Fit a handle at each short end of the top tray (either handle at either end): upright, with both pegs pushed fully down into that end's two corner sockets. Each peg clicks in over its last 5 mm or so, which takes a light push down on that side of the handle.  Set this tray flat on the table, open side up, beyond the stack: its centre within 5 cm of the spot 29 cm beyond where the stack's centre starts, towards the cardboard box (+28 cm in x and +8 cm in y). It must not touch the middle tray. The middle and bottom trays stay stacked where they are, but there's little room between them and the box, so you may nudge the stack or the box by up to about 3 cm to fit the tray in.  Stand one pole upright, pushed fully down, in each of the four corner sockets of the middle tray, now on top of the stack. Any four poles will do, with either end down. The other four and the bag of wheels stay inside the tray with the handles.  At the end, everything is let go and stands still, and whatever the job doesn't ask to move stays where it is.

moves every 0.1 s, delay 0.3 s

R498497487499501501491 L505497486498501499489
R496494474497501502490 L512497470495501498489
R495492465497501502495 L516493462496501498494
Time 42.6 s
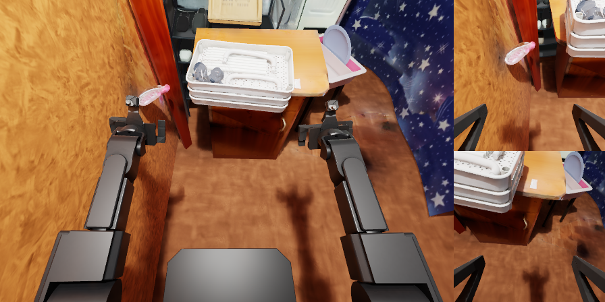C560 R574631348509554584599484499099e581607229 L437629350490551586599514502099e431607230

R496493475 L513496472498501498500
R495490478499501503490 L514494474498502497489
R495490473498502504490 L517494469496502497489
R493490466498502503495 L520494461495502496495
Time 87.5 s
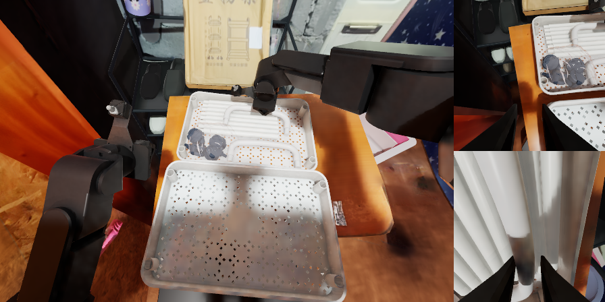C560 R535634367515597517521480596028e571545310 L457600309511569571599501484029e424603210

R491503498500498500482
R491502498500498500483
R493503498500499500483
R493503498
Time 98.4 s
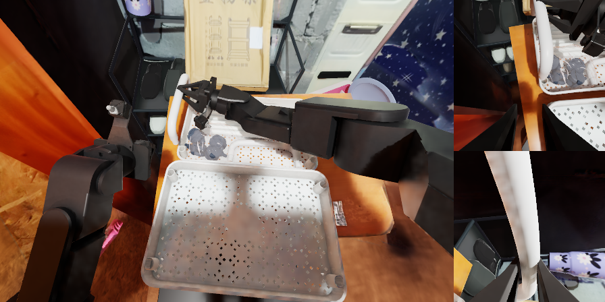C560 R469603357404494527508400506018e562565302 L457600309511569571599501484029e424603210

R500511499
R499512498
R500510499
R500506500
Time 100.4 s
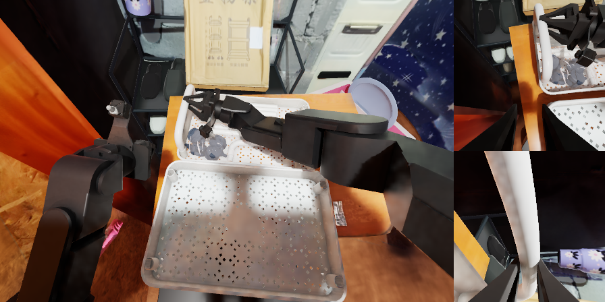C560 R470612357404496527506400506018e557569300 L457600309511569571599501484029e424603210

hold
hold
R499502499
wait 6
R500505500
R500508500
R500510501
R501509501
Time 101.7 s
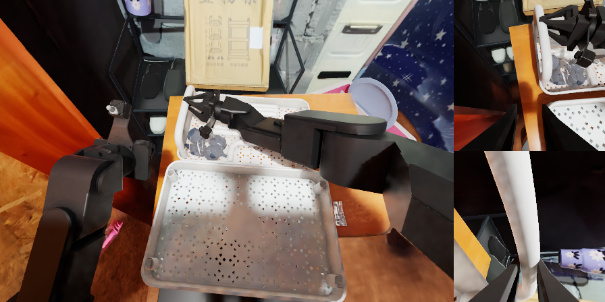C560 R470613356404495527506400506018e556570299 L457600309511569571599501484029e424603210

R501510500
R501511500500500499490
R501511500
R503510501
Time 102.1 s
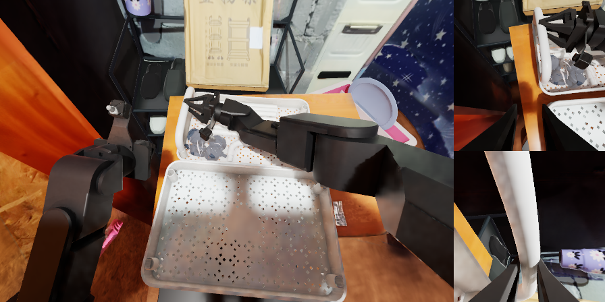C560 R469614356404494527507400505018e554571298 L457600309511569571599501484029e424603210

R504508501
R504507500
R504507500
R504507500
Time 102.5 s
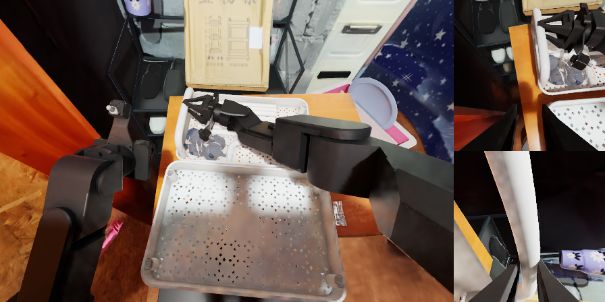C560 R469615356404494526507400504018e551571298 L457600309511569571599501484029e424603210

R504506500
R504505501
R503505500
R502504500
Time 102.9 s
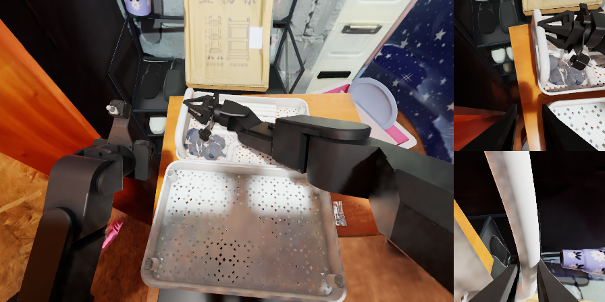C560 R469616357404494527508400505018e551571298 L457600309511569571599501484029e424603210

R502504500
R502504500
R501504500
R501504500
R502503500
R502503500
R499503498
R499503498
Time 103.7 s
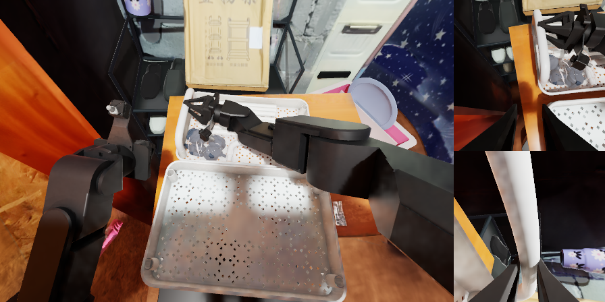C560 R469616357404494527507400505018e552572298 L457600309511569571599501484029e424603210

R499502498
R500503499
R499502498
R499502499
R499501498500499500514
R499498498500500500513
R514496495499500499511
R528490491499499500500
R536488492500499499500
R526482496496503496500
R510471495493504494500
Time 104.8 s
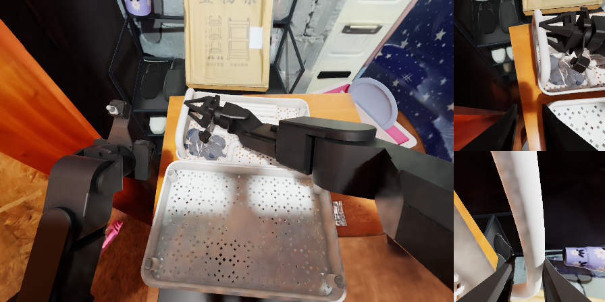C560 R473618354404497528506401508030e559571298 L457600309511569571599501484029e424603210

R500459492493501495500
R500460493492502495500
R503465494490504495500
R504467493491504494500
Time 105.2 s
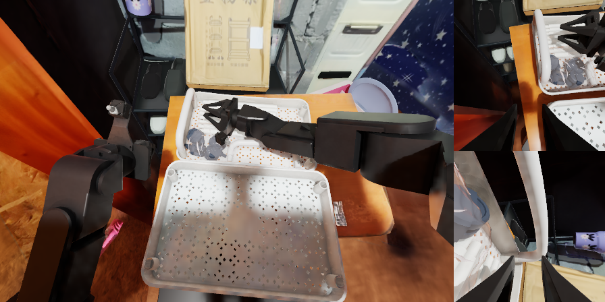C560 R484618354408512537495402519030e575566299 L457600309511569571599501484029e424603210

R505467495491505494500
R504466495491505494500
R500472497497501498500
R496476500501498502500
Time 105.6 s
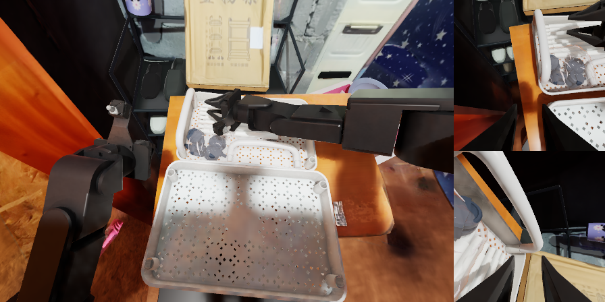C560 R487611352416533542484409539030e586555302 L457600309511569571599501484029e424603210

R498486502
R498487503
R498486503
R498487503
